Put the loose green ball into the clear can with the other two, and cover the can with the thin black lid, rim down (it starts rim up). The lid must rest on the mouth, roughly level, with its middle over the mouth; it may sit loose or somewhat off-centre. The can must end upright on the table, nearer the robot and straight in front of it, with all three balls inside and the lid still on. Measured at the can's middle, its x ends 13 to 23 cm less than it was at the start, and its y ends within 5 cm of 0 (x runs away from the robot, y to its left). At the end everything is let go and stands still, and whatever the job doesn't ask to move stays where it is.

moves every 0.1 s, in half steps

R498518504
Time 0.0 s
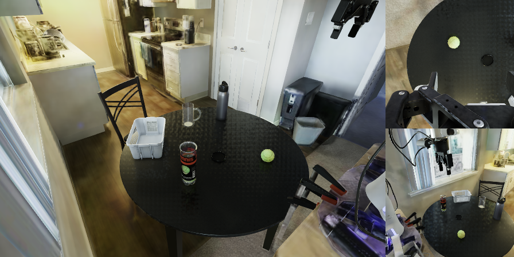C533 R621528423494600507409498459087e655456301

R495534509
R491562515
R488582523
R488590527
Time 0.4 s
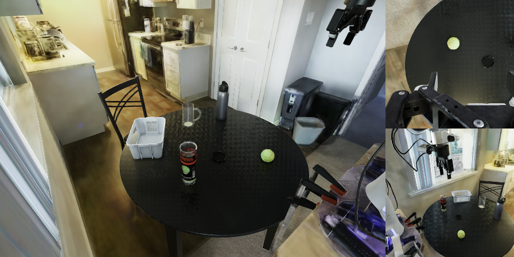C533 R620536424494600507409498458087e654455304

R489596529500500498500
R487598531
R487598531
R490576527498500498500
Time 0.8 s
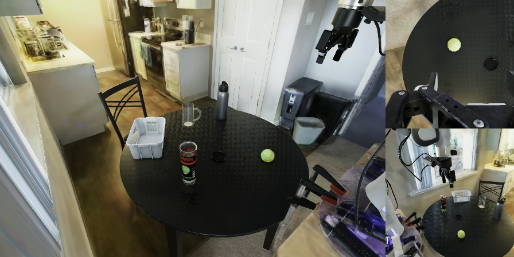C533 R618550426495600506409498458087e652452310

R490576527
R489580529
R487590531
R488576525
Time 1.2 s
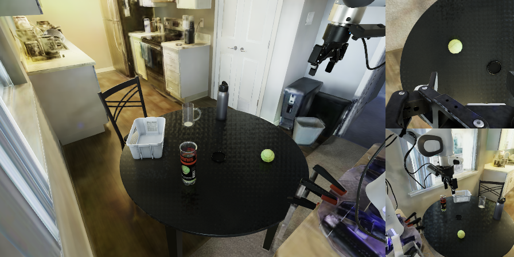C533 R616561429496600506409499458087e648450319

R488580525498500500500
R485582528
R483592532
R485576528
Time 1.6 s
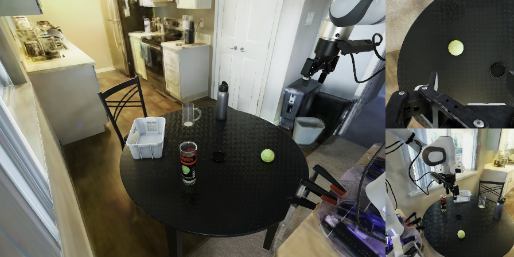C533 R615572432497600505409499458087e644448328

R487582527498498500500
R487584529
R485592534
R489576531
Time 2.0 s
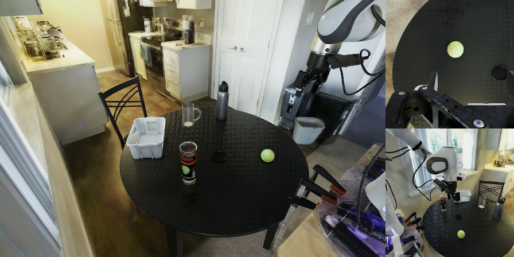C533 R613584434497600504409499458087e639448340

R491580533498496498500
R489584537
R488592541
R490576539
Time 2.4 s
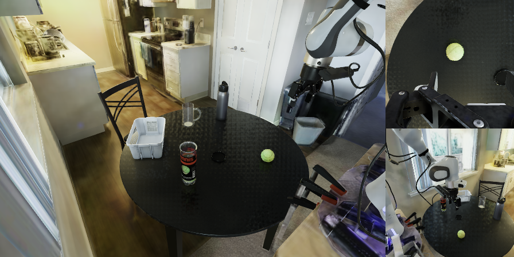C533 R611595435497600503409498458087e632450351

R490582539
R488586541
R484594544500496498500
R488580539
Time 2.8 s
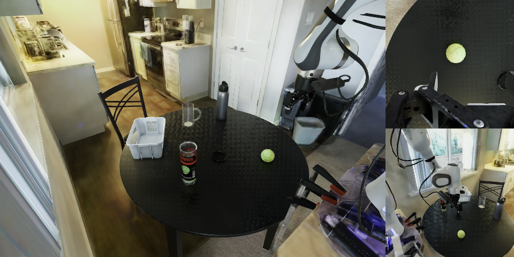C533 R610605438497600503409498458087e625454361

R488586539
R490590541
R490598543
R494582539500498500500
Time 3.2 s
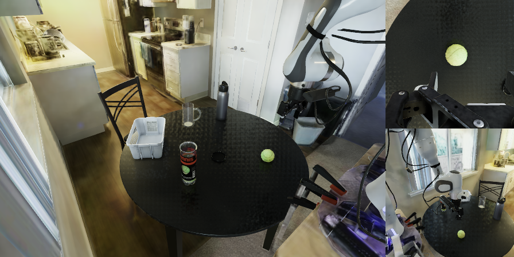C533 R608618441498600501410499457087e618461373

R492586539
R488588541500498500500
R486596543
R488582539
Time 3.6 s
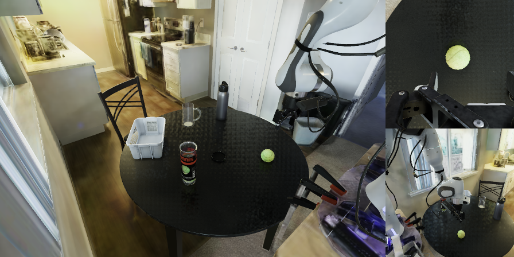C533 R606629443499600500410499456087e615469383

R488588539502498500500
R488592539
R486600542502498500500
R487584537
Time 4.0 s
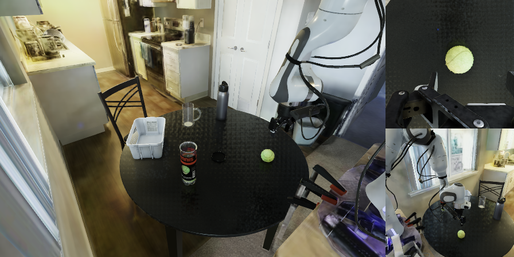C533 R605641446500600500410500456087e612478391

R487586537
R487582537
R487578537502498502500
R489572535
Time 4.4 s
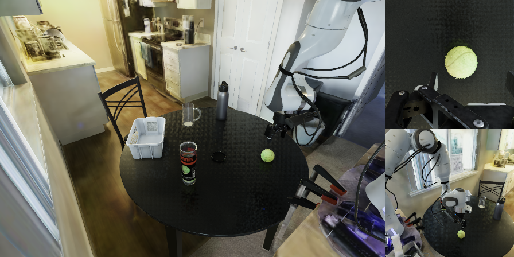C533 R604650448501600499411501455087e610486396

R491560533
R491552529
R492542527
R492536525
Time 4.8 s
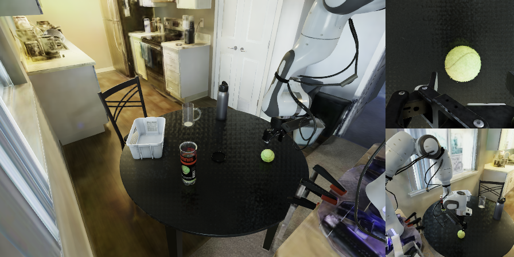C533 R603657450502600498411501455087e608493400

R494532523
R494530523
R494528521
R494528521
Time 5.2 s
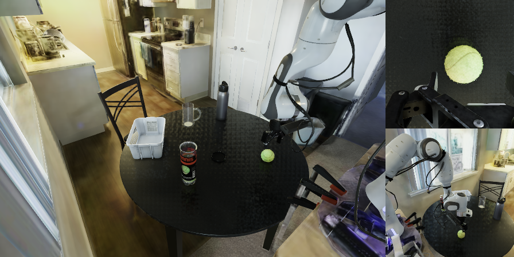C533 R602661451502600498411501455087e608496401

R496524520
R496518518
R496512516
R496510516
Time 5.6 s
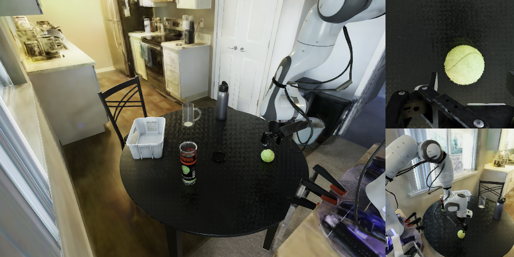C533 R602663451502600499411501455087e608498402

R498508516
R498506516
R499506512
R499506508
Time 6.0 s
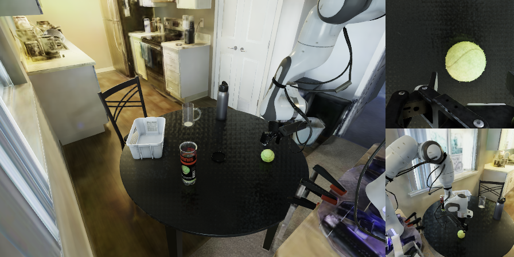C533 R602663453501600500411500455087e609499403

R498504504
hold
hold
hold
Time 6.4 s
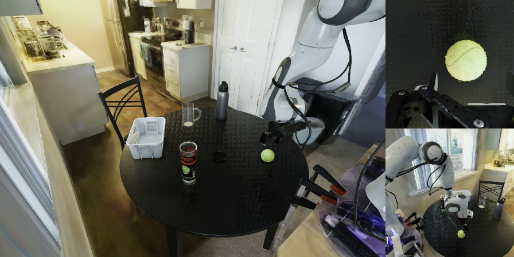C533 R602664453500600500411500455087e609500403

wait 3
R500514500
R500530500
R500558502
R498582504
R498586504
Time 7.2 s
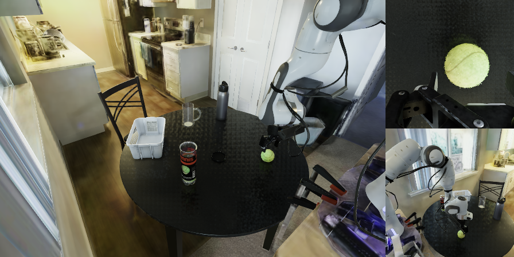C533 R602668453500600500411500454087e608504405

R499580508
R499562510
R499546512
R497532512
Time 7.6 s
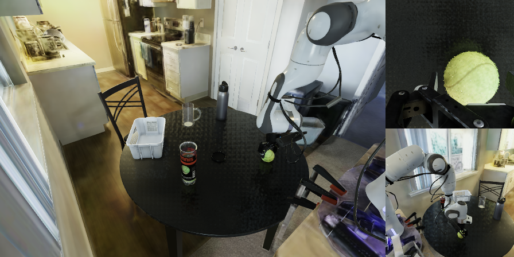C533 R602679452501600500411501454087e608513407

R497524510
R497520508
R499518506
R499512506500500500460
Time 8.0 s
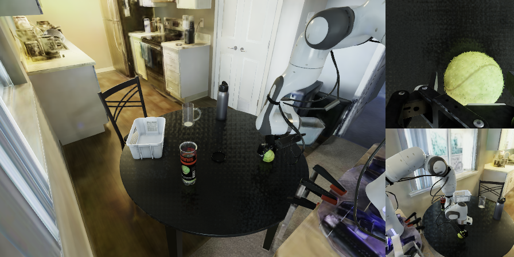C533 R601682453501600500411501455087e608516408

R498508504500500500460
R498506504500500500460
R500504504500500500460
R500504502500500500460
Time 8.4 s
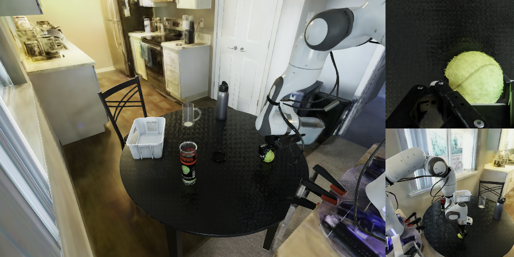C533 R601682454501600500411501455060e608517408

R500504502500500500460
R500504502500500500460
R500502502500500500460
hold
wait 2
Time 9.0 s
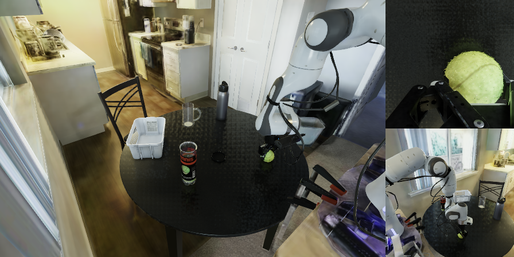C533 R601682454501600500411501454060e608517408

hold
R498486498
R496468496
R471436489498500500490
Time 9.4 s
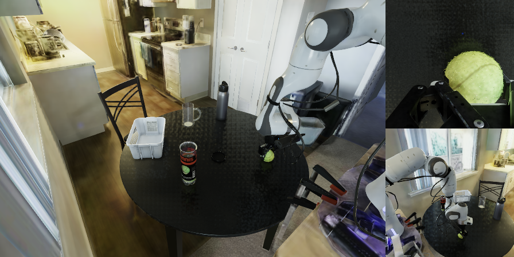C533 R601682454500600501411501454060e608516407

R448406479498498500490
R422378463498494500490
R404360445496490498490
R428384442494492497490
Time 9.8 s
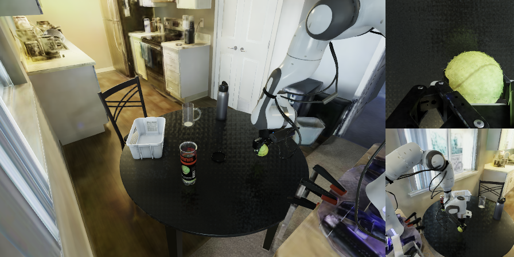C533 R592673455499600503413500451060e604509404

R430386436494490497490
R436386436493490495490
R425382433493488495490
R413376430493488495490
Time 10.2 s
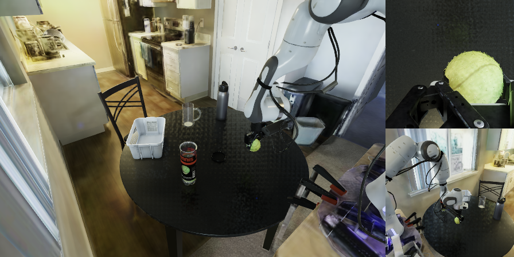C533 R577660450498600502416499446060e598498397

R403374427493486495490
R401376425495486494490
R403382425495486494490
R405388425495488492490
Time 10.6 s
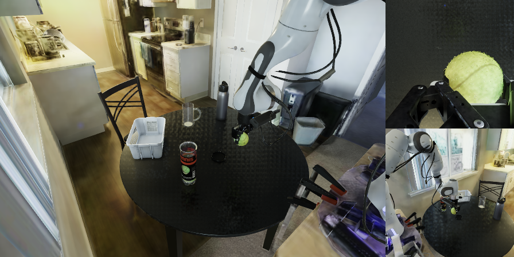C533 R556644443497600502422499437060e590487384

R417402429495490492490
R430414436495492494490
R438426444495492494490
R466444457495496494490
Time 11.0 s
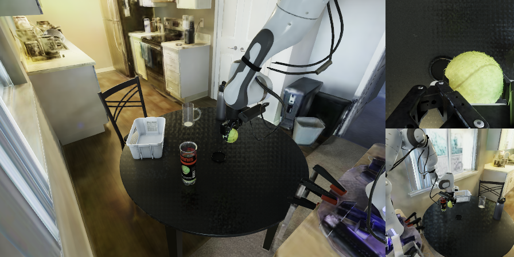C533 R542634435498600502426500433060e587481375

R462448461495496494490
R454448462495496494490
R440444459495494494490
R450450462495496494490
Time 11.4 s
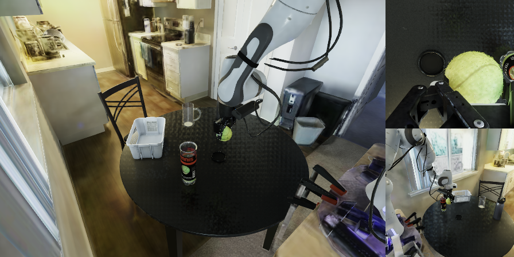C533 R533629432498600501429500430060e585479372

R446450461495494494490
R444450459495494494490
R436448458497494494490
R450454464498496496490
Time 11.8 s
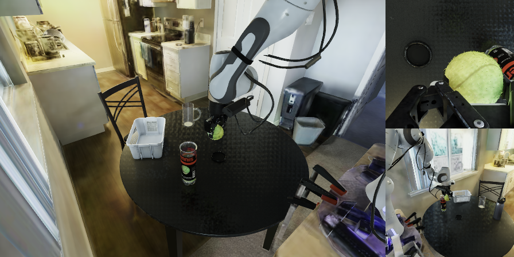C533 R525626429498600501431500427060e584479369

R446456461498496496490
R442458459495494494490
R432456456495494494490
R444464463495496494490
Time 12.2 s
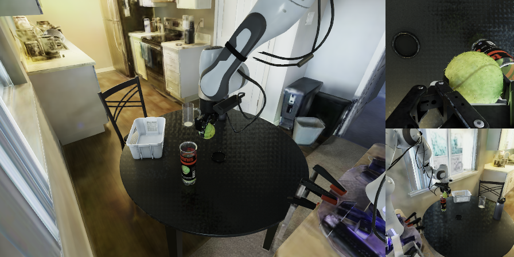C533 R513621425498600501435500424060e582479366

R442470461497496494490
R444480463497496494490
R444484465497496494490
R449488467495498494490
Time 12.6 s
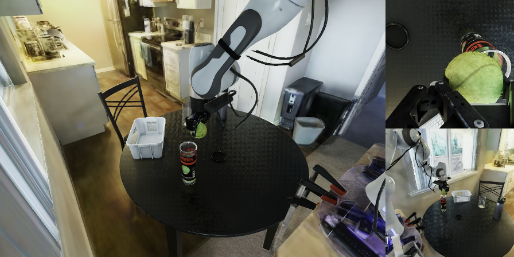C533 R505618421498600501437500422060e579480364

R457488470495498494490
R465492473495500494490
R471496475
R478498476
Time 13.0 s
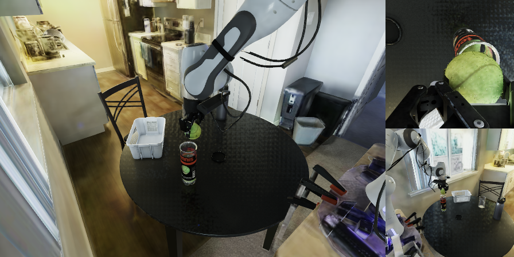C533 R499618420498600501438500422060e578482363

R480498476
R482496476
R482496476
R482494476
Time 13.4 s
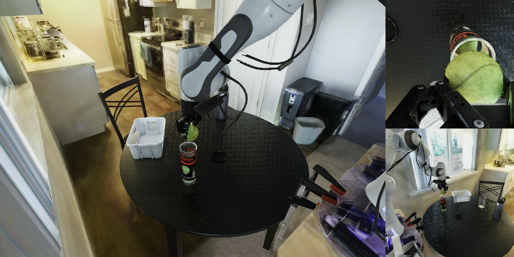C533 R497619419498600501438500422060e576484363

R488494477
R492492479
R498490480
R500488480
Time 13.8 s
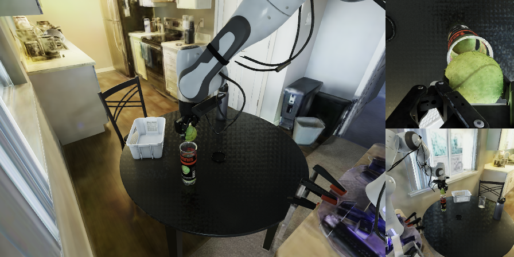C533 R495620418498600501438500422060e575485363

R500488480
R500488480
R500488482
R501490488
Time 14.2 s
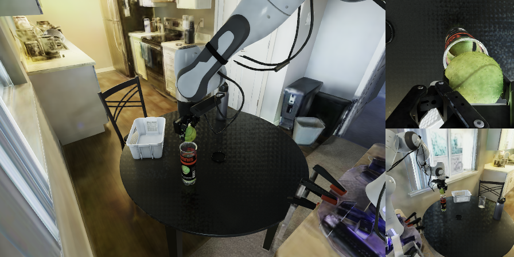C533 R495619417500600500437500422060e575485363

R503492494
R506492499
R506494503
R506494503
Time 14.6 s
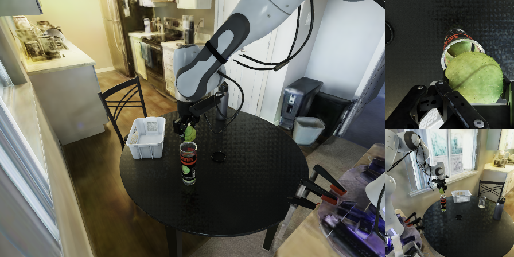C533 R494618416501600499437500422060e575485362

R506498501
R504500498
R504500496
R504502496
R504502498
R504500498
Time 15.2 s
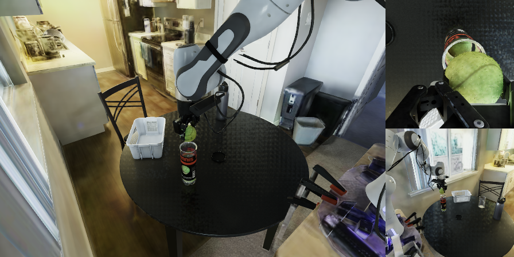C533 R495618416501600499437500422060e575485362

hold
hold
hold
hold
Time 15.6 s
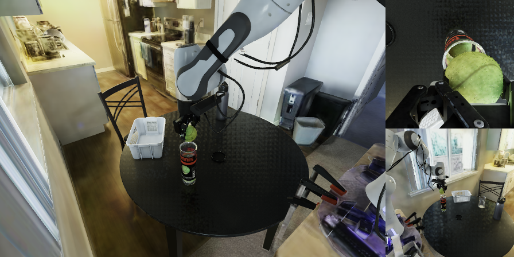C533 R495618416501600499437500422060e575484362

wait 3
R498518502
R498534502
R496554504
R493572507
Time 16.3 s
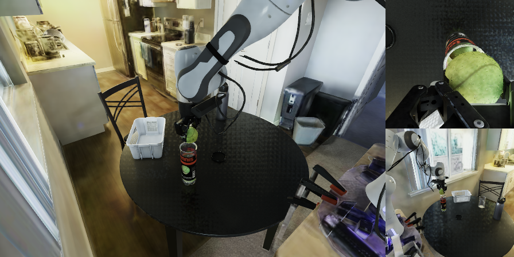C533 R497620415502600499437500422060e575485362

R489572509
R485566509
R481554510
R475544510501498506490
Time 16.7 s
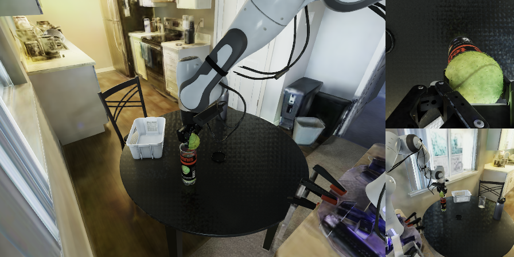C533 R498628415503600500437502422059e573489363

R473532509501498506528
R473524509501498506528
R475518508501498506528
R475516508501498506521
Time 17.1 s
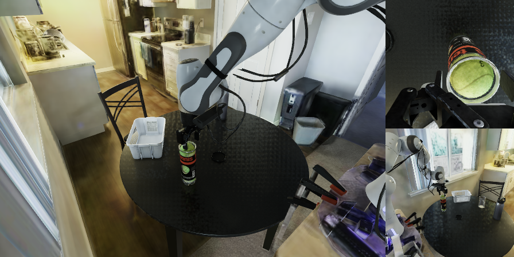C533 R498629415502600500437502422081e572490363

R477516508500498504512
R476516506
R480516506
R484514505
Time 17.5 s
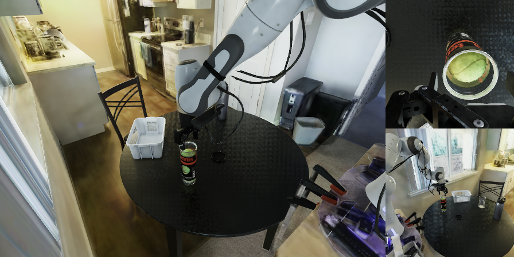C533 R496631416501600501438501422087e571491364

R492510505
R496504504
hold
R502496500
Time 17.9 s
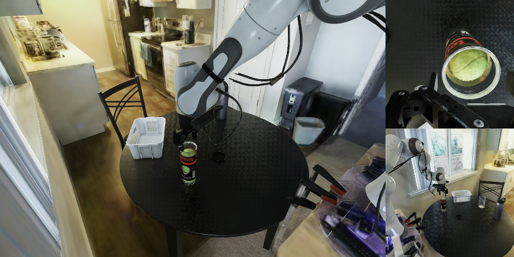C533 R495632417501600501438501422087e571493364

R502494498
R504510496
R502522496
R502534498
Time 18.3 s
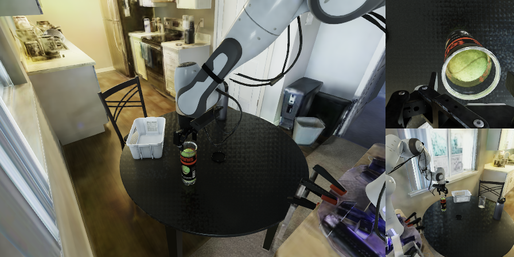C533 R495633416501600500438501422087e571493365

R502544500
R500544502
R498540502
R496528502500500502460
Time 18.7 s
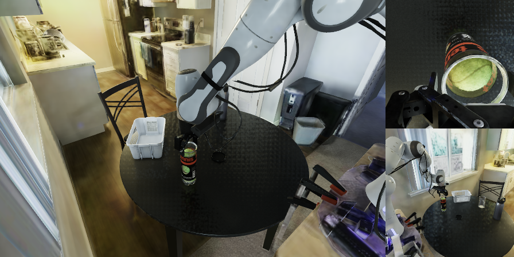C533 R495639416501600500438501422086e569497366

R494516503500500502460
R496506502500500502460
R496502502500500500460
R498502502500502500460
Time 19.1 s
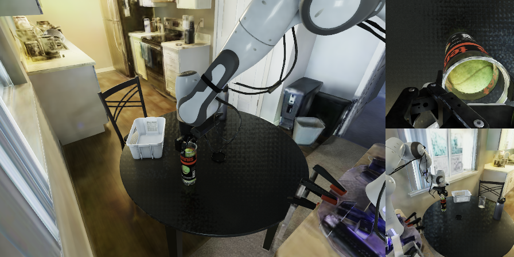C533 R495640416501600500438501421073e569498366

R498502502500502500460
R498502500500502500460
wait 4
R504484500
R508468499
R536458497498506500490
R566448494498510500490
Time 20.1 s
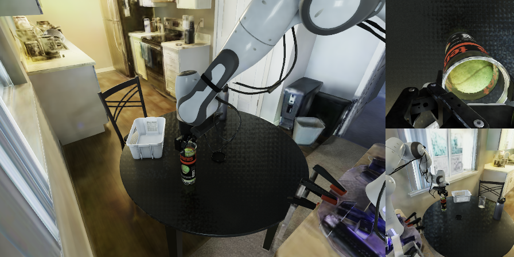C533 R495639417500600500437500422073e569498366

R583444490500512500490
R603448484500520500490
R614454477500530500490
R614462473500534500490
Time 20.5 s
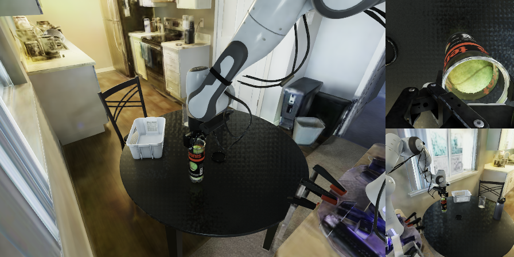C533 R506637418500600500430500428073e573491366

R618466471500538500490
R620466471500542500490
R610466472500540500490
R612466473500540500490
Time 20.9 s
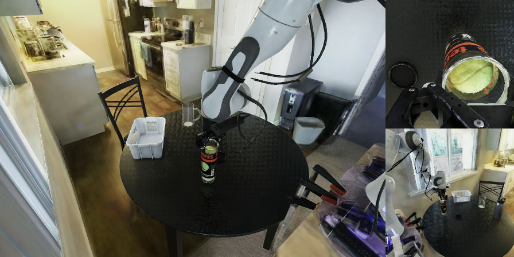C533 R520636416501600499419500442073e577485365

R614466473500542500490
R606466474500540500490
R610466474502542500490
R612466471502542502490
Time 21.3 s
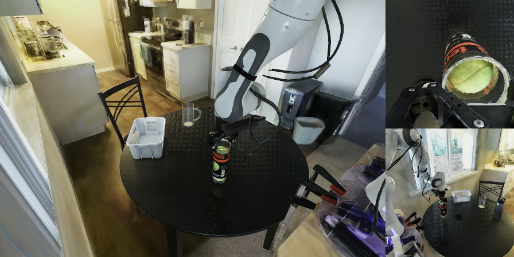C533 R533636415501600500409501458073e580480364

R604468472502540502490
R610468470500540502490
R612468471500540500490
R610468472500538500490
